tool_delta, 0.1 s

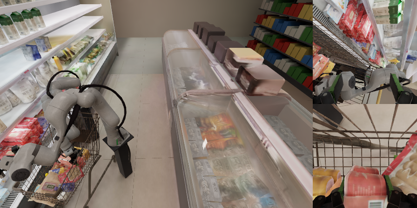R -740 1369 814, 32 94 -13, -16 -8 -98, 68. L -876 872 578, -66 42 62, -30 -91 30, 88. Camera 1426, 0 62 78, 100 0 0

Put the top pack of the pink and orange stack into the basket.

R494493504502499498488 L500500500500500500500
